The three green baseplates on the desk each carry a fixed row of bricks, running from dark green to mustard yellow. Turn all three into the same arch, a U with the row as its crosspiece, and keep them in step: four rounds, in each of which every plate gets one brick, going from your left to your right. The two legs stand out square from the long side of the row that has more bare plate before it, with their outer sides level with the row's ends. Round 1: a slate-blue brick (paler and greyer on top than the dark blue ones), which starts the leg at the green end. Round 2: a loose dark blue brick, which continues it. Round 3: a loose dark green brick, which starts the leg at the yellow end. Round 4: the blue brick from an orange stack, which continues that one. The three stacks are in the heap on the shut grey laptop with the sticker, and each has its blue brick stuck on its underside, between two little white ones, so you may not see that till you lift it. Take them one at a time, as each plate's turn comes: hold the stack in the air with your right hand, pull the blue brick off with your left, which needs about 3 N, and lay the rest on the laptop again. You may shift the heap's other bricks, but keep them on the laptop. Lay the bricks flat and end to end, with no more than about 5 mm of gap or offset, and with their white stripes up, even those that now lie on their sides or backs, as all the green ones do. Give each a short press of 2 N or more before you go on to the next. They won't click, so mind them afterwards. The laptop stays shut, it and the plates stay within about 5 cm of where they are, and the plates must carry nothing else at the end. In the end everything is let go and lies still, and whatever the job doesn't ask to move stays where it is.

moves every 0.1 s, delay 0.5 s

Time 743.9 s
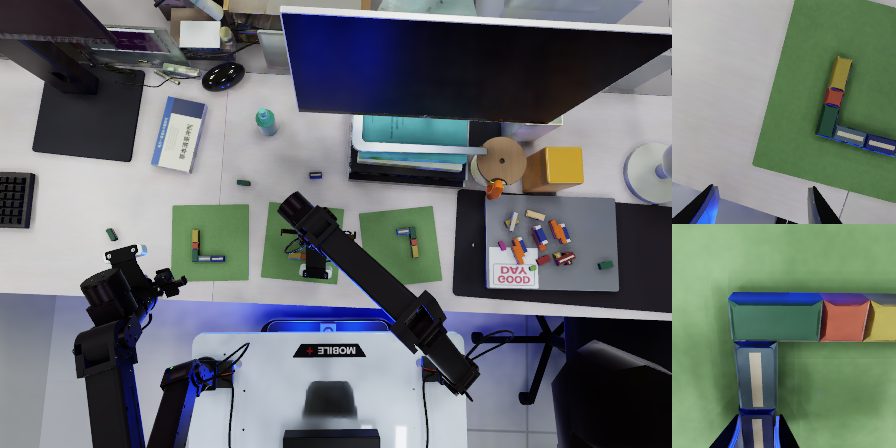C584 R496743263501600500400501508026 L408714240489591540596499527044

R500490500
R500480500
R500484499
R501493498
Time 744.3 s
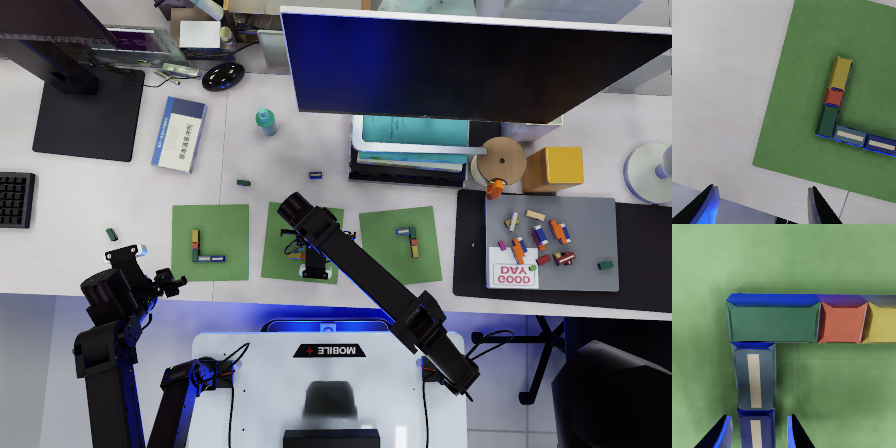C584 R496743263501600500400501508028 L408714240489591540596499527044

hold
hold
hold
R499500500500500500473
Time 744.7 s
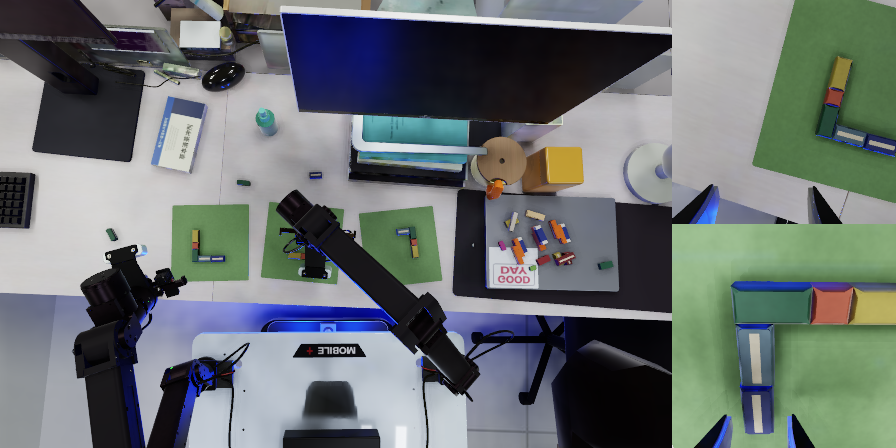C584 R496738264500600500400500508028 L408714240489591540596499527044

R499500500500500500473
R500506500500500500485
R500512500
R501517498499500499500
